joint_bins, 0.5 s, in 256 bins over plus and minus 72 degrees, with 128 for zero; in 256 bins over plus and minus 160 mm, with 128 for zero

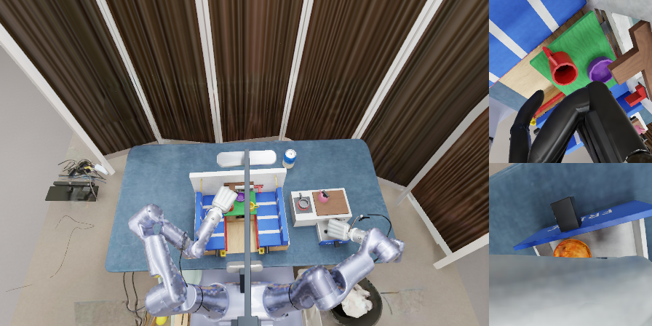R joints 31 -70 -23 -45 -121 75 -12, 300 -450 53, 6 -27 -96, 29 93 -24, 57, tips -21 86 132, -33 132 147, -31 77 88, -46 80 76, -61 81 63. L joints -71 -80 -6 -124 27 84 62, 397 54 205, 7 -35 -93, 81 -53 26, 64, tips 24 83 128, 42 136 142, 32 81 73, 48 82 65, 64 82 55. Camera -92 9 1389, 51 -2 -86, -3 -100 0

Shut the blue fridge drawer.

130 130 126 134 123 136 131 157 128 128 128 128 128 128 128 128 128 128 128 128 128 128 128 128 128 128 128 128 128 128 146 128 128 128 128 128 128 128 128 128 128 128 128 128 128 128
